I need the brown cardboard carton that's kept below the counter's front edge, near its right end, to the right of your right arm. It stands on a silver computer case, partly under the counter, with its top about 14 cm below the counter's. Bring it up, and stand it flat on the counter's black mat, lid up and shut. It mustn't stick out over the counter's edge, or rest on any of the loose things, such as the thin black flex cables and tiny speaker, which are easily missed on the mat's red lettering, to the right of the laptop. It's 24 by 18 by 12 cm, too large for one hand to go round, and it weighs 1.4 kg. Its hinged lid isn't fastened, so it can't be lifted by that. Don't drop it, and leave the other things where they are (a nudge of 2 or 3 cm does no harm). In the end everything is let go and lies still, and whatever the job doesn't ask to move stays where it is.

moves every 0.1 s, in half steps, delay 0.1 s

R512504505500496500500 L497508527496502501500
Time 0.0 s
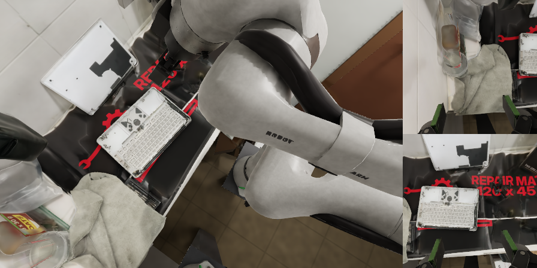C576 R478602316458587526552499585088e599560226 L408606197462589524552498586088e543558135

R525508510502492499500 L495516555491502502500
R537512513502488499500 L493520575491502502500
R538512510503488497500 L493518572493502504500
R535512510500490497500 L494514563493502504500
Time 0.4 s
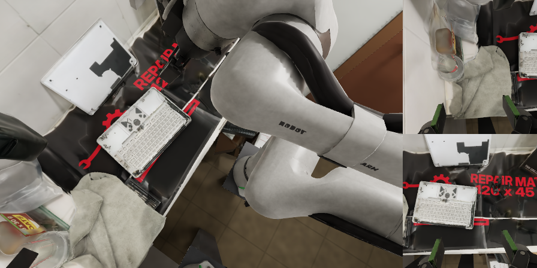C576 R483604318457587524546498589088e601562225 L408610208461590520553504584088e538553137

R535512512500490497500 L498518565493502504500
R536514514503488497500 L497518566493502504500
R537514513503488497500 L498516568493502504500
R535514510503490497500 L498518568493504504500
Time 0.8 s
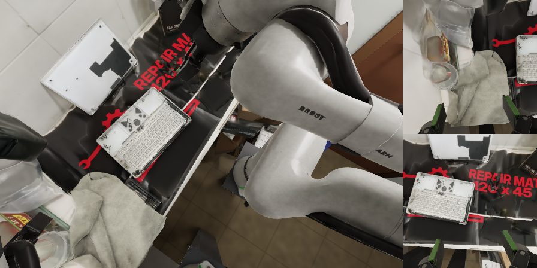C576 R491607321457588521538496593088e604566225 L407614224459590516555511583088e531546144

R536514511502490499500 L498518568493504504500
R536516511502490499500 L499520567493502504500
R539516511502488499500 L502520567494502505500
R536514511503488497500 L501520565494504505500
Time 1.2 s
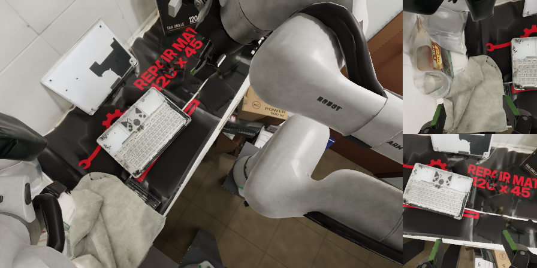C576 R498610323456588519530495595088e607570223 L408618238457589512558517580088e524540152

R536516511502488496500 L501522562494504505500
R536518511502488496500 L505524564494504505500
R537518513502488499500 L507524566494504505500
R537516513503490500500 L507526563495504507500
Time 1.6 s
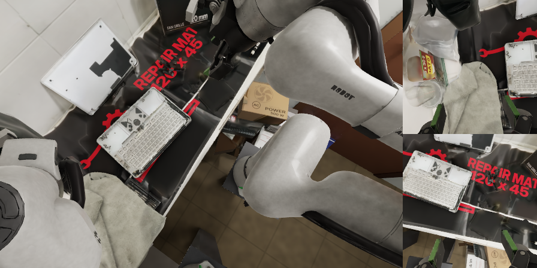C576 R505613325457589516522493597088e608573223 L410623250455588510560522577088e518537159

R539518511503490497500 L507524563495506507500
R539520509503488497500 L512528563495506507500
R539520511503488497500e514522501 L514526562497504505500
R540520513503488497492e515526503 L514526562498506507500
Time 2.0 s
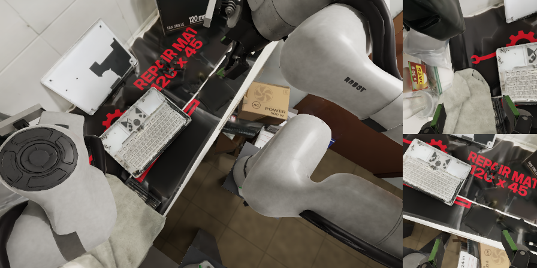C576 R514617328457589514513491599088e610576221 L413629265451587509563528573088e511535168

R539522511503486497492 L515526561498508507500
R539522511502486499494 L518528561498508507500
R543524513504486499493 L523526560498508507500
R546526513504486499493 L525524560501508507500
